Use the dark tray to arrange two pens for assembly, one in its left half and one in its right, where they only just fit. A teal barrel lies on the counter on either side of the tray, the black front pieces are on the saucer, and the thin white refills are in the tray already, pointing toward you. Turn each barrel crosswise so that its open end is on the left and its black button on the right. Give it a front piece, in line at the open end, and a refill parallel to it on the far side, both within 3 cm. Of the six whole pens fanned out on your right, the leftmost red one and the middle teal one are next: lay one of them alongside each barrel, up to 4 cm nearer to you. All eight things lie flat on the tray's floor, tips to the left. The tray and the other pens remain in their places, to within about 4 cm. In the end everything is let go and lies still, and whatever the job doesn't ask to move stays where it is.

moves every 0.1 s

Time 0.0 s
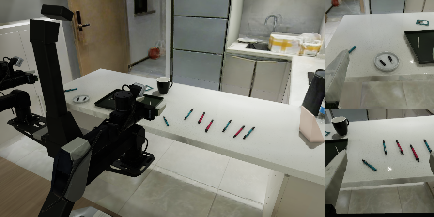C529 R491607459552505586586502448100 L340605534549504587587497451099

R504497506496500502500 L503501506496500503500
R508493513493500504500 L506500511491500505500
R512498521487500506500 L510503520486500508500
R515503525483500507500 L513504525484500511500
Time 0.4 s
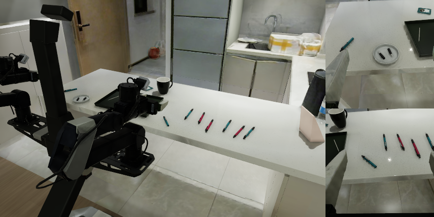C529 R493606464550515585586501449100 L342606537549517586587497451099

R516510526481500507460 L516509529483501513460
R516513527481499507460 L515511532483500513460
R514517527481498506460 L517513531485503513460
R513518527481497506460 L516514532486502513460
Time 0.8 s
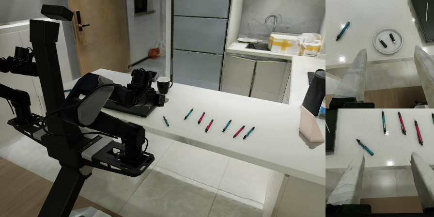C529 R499612475546543577587495451047 L349611550545546577586502449048

R510520528482495505472 L511515533487500512471
R509520528483495505488 L510515533488500512486
R507522528483494504500 L507515534489500511500
R507522528483493504500 L507516534490501511500
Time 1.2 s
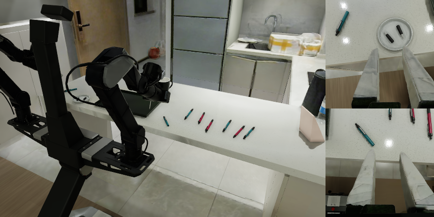C529 R502620485537563568591490460028 L352617562537564568585508447027

R506524527483493504500 L505518534490500510500
R506523526484493504500 L504518534491500509500
R504523526484493503500 L503519534491501509500
R504524527485493503500 L503519534491502509500
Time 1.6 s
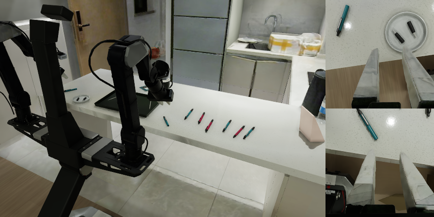C529 R503630494527578556595487472028 L354625574528576558582512444027

R503524527485492503500 L502519533491502508500
R504525526485491503500 L501519533492502507500
R503525527485491503500 L500519533492502507500
R502525527485491503500 L500520533492502507500
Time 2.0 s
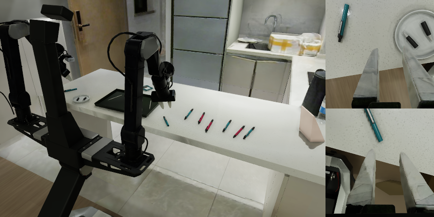C529 R504640503518590540598486487028 L354633586522585548579514440027

R501525527485490503500 L499520534492503507500
R501524527485490503500 L498520534492503507500
R500524526485489503500 L497520534492503506500
R499523526485489504500 L496520533492503506500
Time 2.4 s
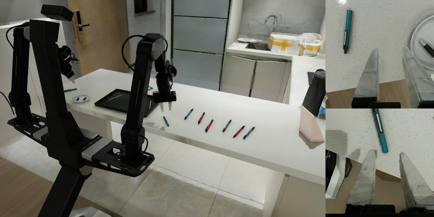C529 R503649512509597522599490504028 L353641597516592536574513434027

R499519522487490504500 L494521533492504506500
R499516520489491503500 L494520533492505506500
R499511515491492502500 L492520533491505505500
R498509513493494502500 L491518531492505504500
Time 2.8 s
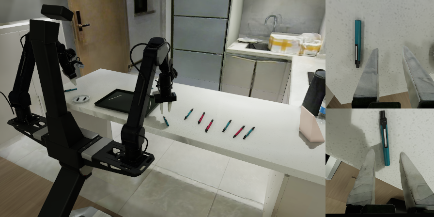C529 R502655517503600508598496517028 L351650608511597523567510427027

R499505508496496501500 L493512522495502503500
R500503507497497501500 L493509518495503502500
R500502505498498501500 L492507516494504502500
R501502505498498500500 L491507518495503502500
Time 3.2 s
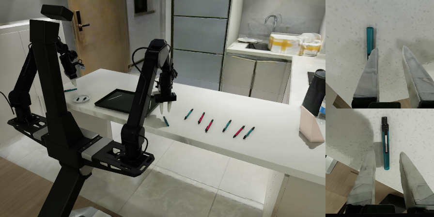C529 R502656519501600503598498521028 L348654614509599514563506423027

R500502503 L491507514496503502500
R500501503499499500500 L495504510498502502500
R500501502 L495502508498502501500
R501501503499499500500 L495501506497503501500
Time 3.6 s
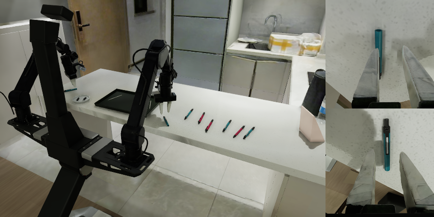C529 R501657520500600501597499523028 L346656617507599509560503420027

R500502502499498500500 L493502506497502501500
R500502503 L493502506497502501500
R500501502499499500500 L493502506497502501500
R501501502 L494501506498502501500
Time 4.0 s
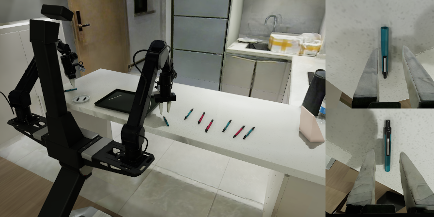C529 R501657520500600500597500524028 L344657619506600504557500418027

R501501502 L496501504
L498499503
L499498502
L499498501
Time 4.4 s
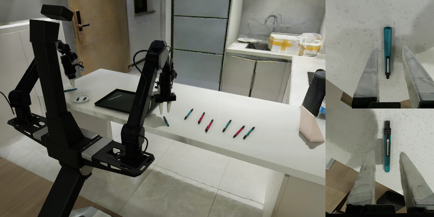C529 R501657520500600500597500524028 L343658619506600503557499418027

hold
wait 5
R500510500499499501500 L500508502
R500520500 L501516502500501500500
R500525499 L501522501
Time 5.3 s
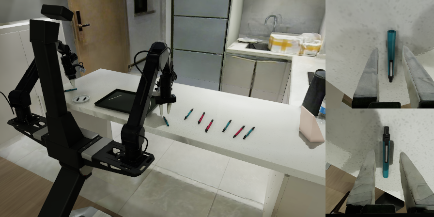C529 R501661521500600500597500526028 L343660620506600505556501417027

R500524497 L500525498
R500517497 L500519498
R500511498 L500513499
R501505499500501500480 L501506500500500500480
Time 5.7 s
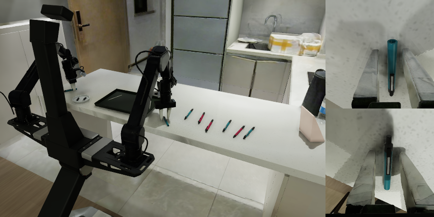C529 R501667521500600499597500526028 L343666620506600504556500417027

R501503499500501500480 L501504500500500500480
R500502498500500500490 L501502499500500500489
R500501498
R500496498 L500497499
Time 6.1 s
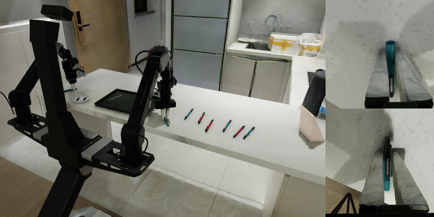C529 R501667521500600500597500526010 L343666620506600504556500417010

R500491498 L500492499
R500478500 L500478500500500500504
R501466501 L501467501
R502472504 L501473503
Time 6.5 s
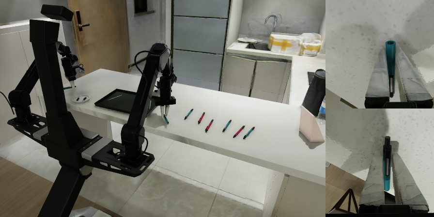C529 R501662520499600497597502526010 L343661619506600502556498417010

R502486504 L501486503
R501497501 L500497501
hold
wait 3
R498498501500507500500 L506497495499494500500
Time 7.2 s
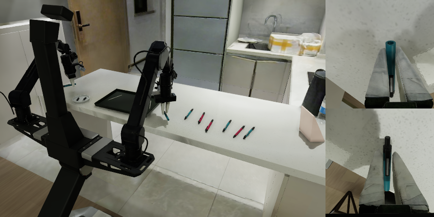C529 R501658521500600500597500524010 L343657620506600504557500418010

R495496503500513500500 L513494491499488500500
R493495506500517501500 L521491486500484500500
R491494509500518501500 L528486484501483499500
R490494510500519500500 L530487482501483499500
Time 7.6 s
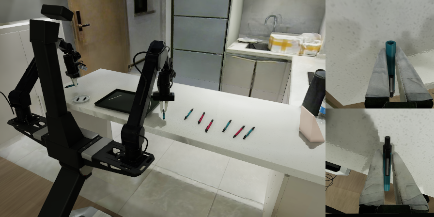C529 R499656522499600499600501498010 L351655615505600504575498434010

R489495509501519500500 L529490481500482500500
R489496509501519500500 L529493480500482500500
R489496509500519500500 L530495480500483499500
R489497510500518500500 L529496480500483499500
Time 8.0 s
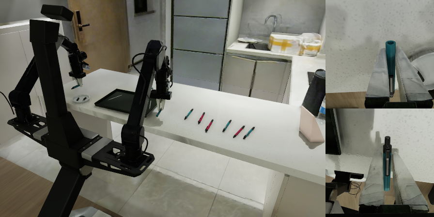C529 R495655525499600499595501470010 L361653607505600504590498457010

R489499510501518500500 L529497480500482500500
R489499510501519500500 L529497481501482500500
R489499509500519500500 L530497481501482499500
R488500510500519500500 L530498480501482499500
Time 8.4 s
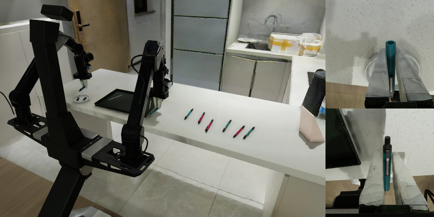C529 R491655529499600500583501444010 L372653600503600505599498485010

R488501510501519500500 L530499480501483499500
R488501509501519500500 L530499480501483499500
R489501509501519500500 L530498481501482499500
R489501510501518500500 L530498481501482499500
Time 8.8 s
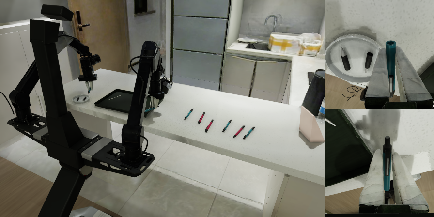C529 R487655532499600501563501422010 L383653592502600506599497512010

R489502509500518500500 L530499481501483499500
R488502509500519500500 L530500480500483499500
R488502510501519500500 L530500481501483499500
R489502510501519500500 L529501481501483499500
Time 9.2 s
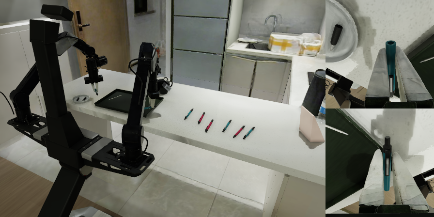C529 R483656535499600501539502408010 L394653585501600507592496538010

R489502509500519500500 L529502480500482499500
R490503509500519500500 L529502480500482499500
R489504509501519500500 L530503480501482499500
R490505509501519500500 L530504480501482499500
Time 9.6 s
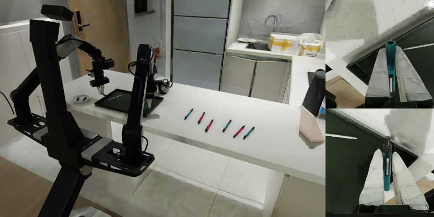C529 R479657538499600501510502401010 L404654578500600508578495563010

R490505509501518500500 L530505480501483500500
R490506509500518499500 L529507481501483500500
R490506508500519499500 L529508481501483499500
R490507508501519500500 L527510482501482499500
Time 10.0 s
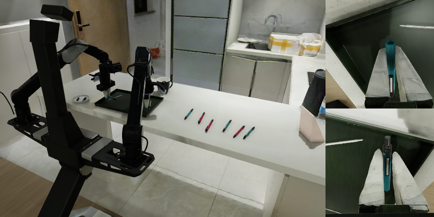C529 R476659541500600502482502402010 L415657570498600509558494581010

R491507507501519500500 L526511483501482499500
R493505506500516500500 L521510486501485500500
R494504505500513500500 L516508489500488500500
R497509503501507500500 L509511495500493499500
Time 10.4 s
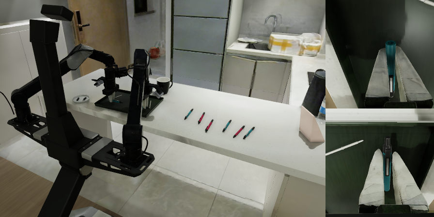C529 R473662543500600502461502408010 L422661565496600509541494591010

R499514502 L505514499
R500514500 L501513500
R500510499 L499511500
R500505500500500499508 L500505500500499500514
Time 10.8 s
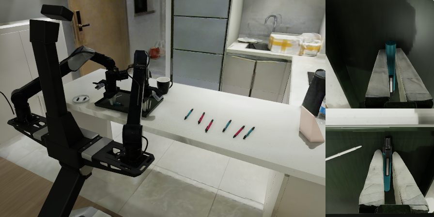C529 R473666543500600502461502408011 L422665565497600509541493591012

R500502500500500499508 L500502500500499500508
R500501501500500500506
R499500500 L500500500
R499495500 L501494500
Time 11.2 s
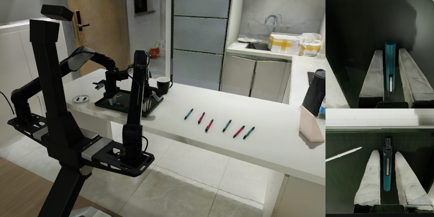C529 R473666543501600502461503408017 L422665565497600509540493591019

R499490500 L501489500
R499479501 L501478501
R499470502 L501470501
R500477503 L502478501
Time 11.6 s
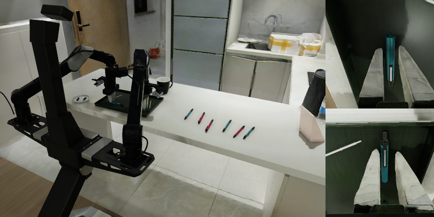C529 R473661542501600500461500408017 L421660565495600508540495591018

R500487504 L504488501
R499496502 L502496500
R499498500
hold
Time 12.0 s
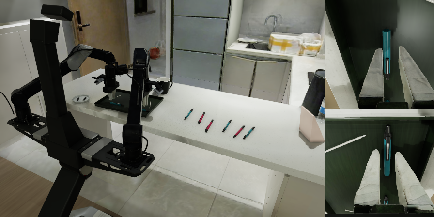C529 R473657543501600502461502408017 L422657566496600509540493592018

L501498500
R500499502501494499500 L501499502502506500500
R501499504502489498500 L500499505503512501500
R502498505502484497500 L499499507504516503500
R502497506502482497500 L499498508504517503500
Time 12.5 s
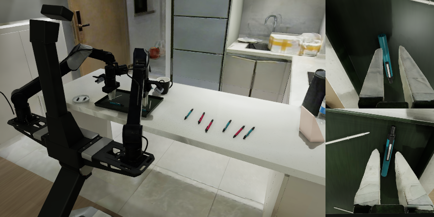C529 R474658544503600503477504403017 L421657567495599513555492583018

R502496508502482496500 L500498508504518503500
R502497509503482496500 L500498509505518503500
R502497509502481496500 L500498509505518504500
R503498507501481496500 L499498509505518504500
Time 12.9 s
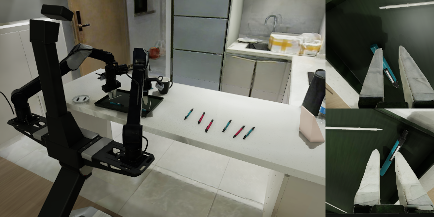C529 R474656547506600508501507400017 L421657571494598519572491568018

R503498508501482496500 L500498509506518503500
R502499508501482496500 L499498509506518503500
R502499508501482495500 L499498508506518504500
R502499508501482495500 L499498508506518504500
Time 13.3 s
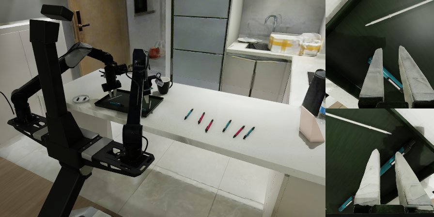C529 R476655550510599511531507405017 L421656575496596529590491543018

R502499508502482496500 L499498508506518503500
R503499508502482496500 L499498508506518503500
R503498507501482496500 L498498508506518502500
R504496507502482496500 L498498508506518502500
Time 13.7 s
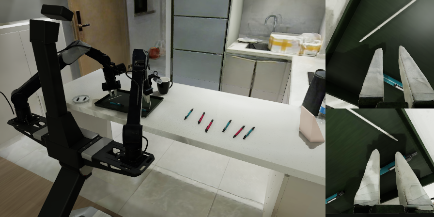C529 R476656553512598515556506417017 L422656578502593537598492517018

R504496509503482496500 L497498509506517502500
R504496507502482496500 L498498510507517502500
R504497507502482496500 L498498510507517501500
R505497507502483496500 L498498509506518501500
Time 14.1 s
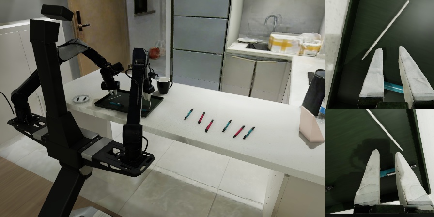C529 R476655556512597521576505435017 L422656581510589544599494490018

R505496507502483497500 L497498509506518501500
R505496508502482497500 L497498509506517500500
R505496508503482497500 L497498508506517500500
R505496508503482498500 L498498507506518500500
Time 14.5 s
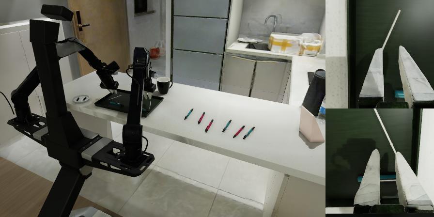C529 R477654559510596527591502458017 L421655585521586547593497464018

R504496506502483498500 L498499506505518499500
R505496506502483498500 L498499506505518499500
R504497505501482498500 L497499506505518499500
R504497504501482499500 L498498504504518499500
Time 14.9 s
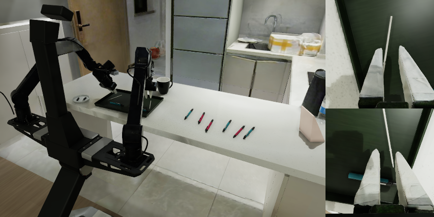C529 R478654560506595530598500481017 L422655586533583546582499443018

R504497504500485500500 L498498503503515499500
R504498503499488500500 L498498503502512499500
R503500502500494500500 L498499503501507500500
R502501501 L498499502
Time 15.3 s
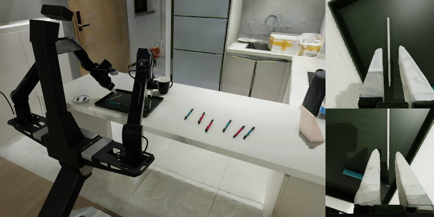C529 R478653562501595530600500498017 L421655587541581541571500430018

R502500500
R502500500
R502499500 L501498500
R502499500 L501498500
R502500500
hold
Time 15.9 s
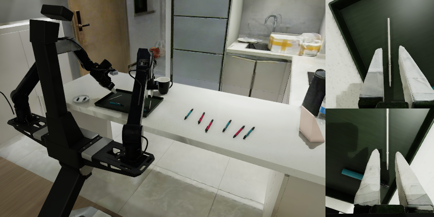C529 R479653562501595530600500498017 L421655587541581542571500430018

hold
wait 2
R501509500499499500500 L500506500
R501518500497499500500 L500512500
R501522499497500500500 L500515500
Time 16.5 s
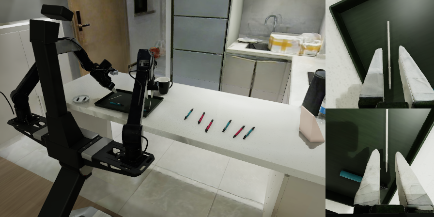C529 R479656562500595530600500499017 L422656588542580542571500430018

R500525498496500500500 L499518498
R500521498 L499518498
R500519499 L499518499
R501515500 L499517499
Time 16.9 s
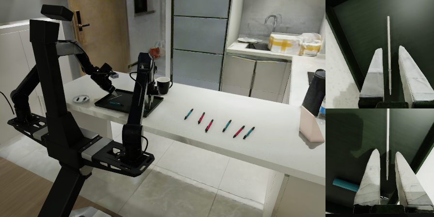C529 R479662562500596528600500499017 L422660588542580542571500430018

R501514498 L498516499
R501512499 L499513499
R500512499 L499513500
R500510498499500500489 L499510500500500500487
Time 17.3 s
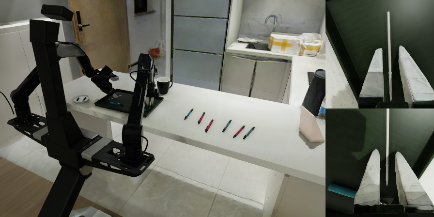C529 R479666562500596528600500499017 L422664588542580542571500429018

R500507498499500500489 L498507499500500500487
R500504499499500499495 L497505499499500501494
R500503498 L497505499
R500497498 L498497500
